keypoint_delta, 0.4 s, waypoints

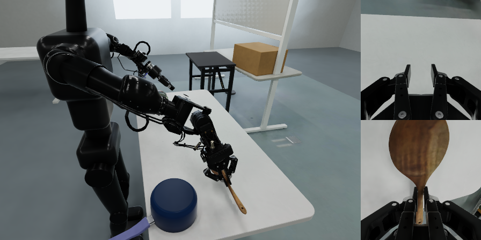R 174 586 539, 40 90 -16, 90 -35 26, 12. L -48 465 1164, 74 62 -25, -8 -29 -95, 39. Camera 657, 0 51 86, 100 0 0

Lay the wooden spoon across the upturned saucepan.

R499488500511496504488505498 L500500500500499496500501504
